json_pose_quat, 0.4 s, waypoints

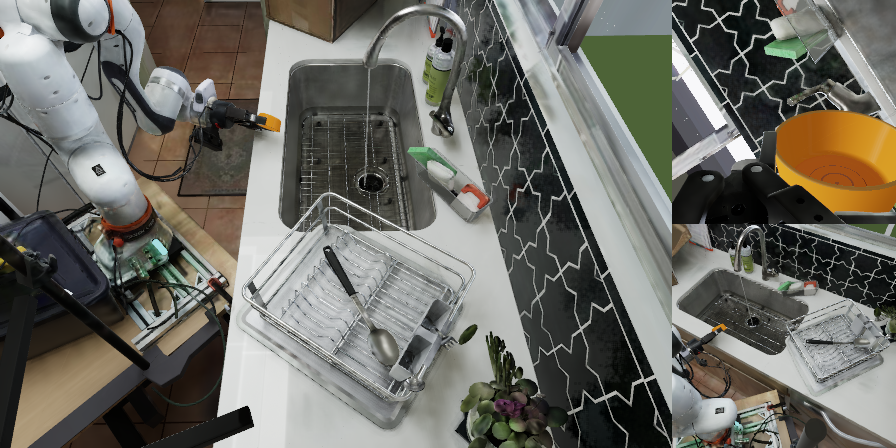R 419 -91 312, 46 -89 -1, 51 27 -82, 74. Camera -94 -852 1127, 41 40 -82, 70 -72 0
{"arm": {"position": [0.419, -0.091, 0.312], "rotation": [0.367, 0.047, 0.709, -0.600], "gripper": 0.074}}

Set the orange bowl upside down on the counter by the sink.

{"arm": {"position": [0.422, -0.071, 0.296], "rotation": [0.551, 0.290, 0.646, -0.442], "gripper": 0.035}}
